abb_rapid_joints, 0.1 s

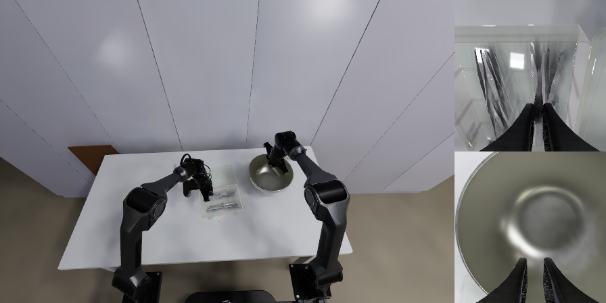R joints 11 114 -97 -1 66 75, 441 -222 144, 18 4 -98, -89 -43 -18, 13. L joints -28 121 -86 -15 56 -117, 353 68 62, -7 -25 -97, 99 12 -10, 6. Camera -85 -7 913, 62 -1 -78, -4 -100 -1
T_ROB_R: MoveAbsJ [10.6,113.7,-96.6,-1.1,65.8,75.0], vmax, fine, tool0;
T_ROB_R: g_MoveTo 13.2;
T_ROB_L: MoveAbsJ [-27.7,121.5,-86.3,-15.2,56.0,-117.3], vmax, fine, tool0;
T_ROB_L: g_MoveTo 6.3;

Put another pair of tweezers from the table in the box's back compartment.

T_ROB_R: g_MoveTo 11.6;
T_ROB_L: MoveAbsJ [-27.8,122.2,-85.5,-15.5,54.7,-116.9], vmax, fine, tool0;
T_ROB_L: g_MoveTo 0.0;
